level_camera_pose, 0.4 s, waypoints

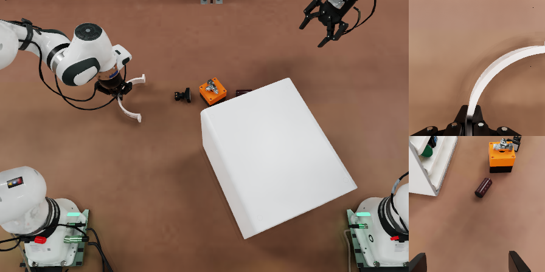R 339 812 689, -48 82 -32, -55 0 83, 89. L -343 972 562, -4 100 1, 100 4 2, 8. Camera 1019, -2 93 38, 100 2 0
R585703422452582468445500583089 L414743391496600501600504502008

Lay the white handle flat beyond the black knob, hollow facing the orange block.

R585703422452582468445501584089 L418748394500600500600500502000
